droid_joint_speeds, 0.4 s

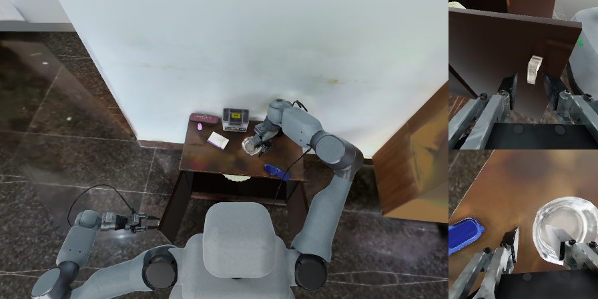R joints -125 -71 66 69 53 14 -65, 551 -118 24, -11 21 -97, 81 58 3, 42. L joints 122 -17 -56 -86 -49 -36 77, 226 348 -77, 11 -89 -44, -99 -11 -2, 36. Camera -95 28 1207, 49 1 -87, 1 -100 -1

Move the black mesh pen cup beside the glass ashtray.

[0.13, 0.02, 0.00, -0.29, 0.05, 0.04, -0.34, 0.58, 0.00, 0.00, 0.00, 0.00, 0.00, 0.00, 0.00, 0.64]
